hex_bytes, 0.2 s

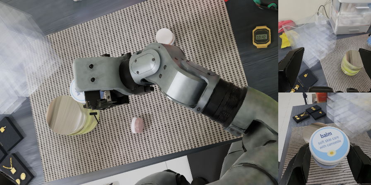R -314 633 60, -90 40 -17, -15 7 99, 48. L -509 546 -67, 10 27 96, 99 -3 -10, 82. Camera 771, -33 94 8, 94 33 0

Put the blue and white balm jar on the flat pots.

8F974A99A85175A7458CA800800800800800800000
